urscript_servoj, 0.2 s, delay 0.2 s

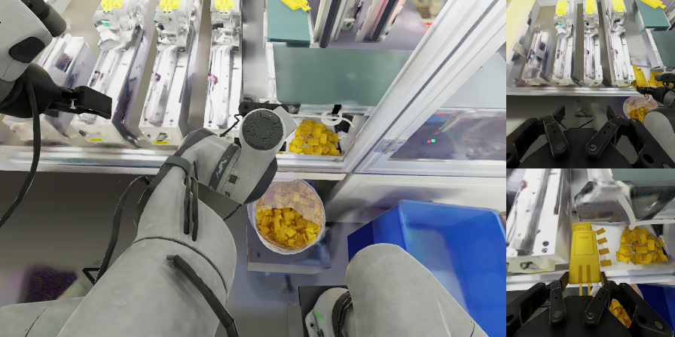R joints -59 -53 103 -147 92 155 -24, 460 -42 100, 49 -5 -87, -10 -99 -1, 69. L joints 4 -63 5 -162 3 126 8, 349 290 381, 46 1 -89, -3 -100 -3, 88. Camera 49 0 719, 48 -3 -88, -2 -100 2
servoj([-1.0310, -0.9189, 1.8025, -2.5653, 1.5971, 2.7074, -0.4137]) # right
rq_move(55) # right
servoj([0.0691, -1.0972, 0.0906, -2.8197, 0.0460, 2.1998, 0.1351]) # left
rq_move(0) # left

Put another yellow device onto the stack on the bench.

servoj([-1.1526, -1.0360, 1.9139, -2.4706, 1.9327, 2.7664, -0.6863]) # right
rq_move(96) # right
